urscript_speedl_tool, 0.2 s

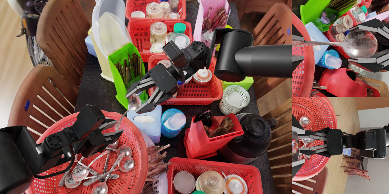R -28 541 279, -80 33 -51, -56 -7 83, 43. L -90 619 233, 58 64 50, 59 9 -80, 26. Camera 880, 0 88 48, 100 0 0

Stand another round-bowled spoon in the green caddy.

speedl(in_tool([0.011, 0.073, -0.070, -0.72, -0.20, 0.45]), a=5) # right
rq_move(180) # right
speedl(in_tool([-0.046, 0.062, -0.131, 0.13, -0.64, -0.19]), a=5) # left
rq_move(188) # left
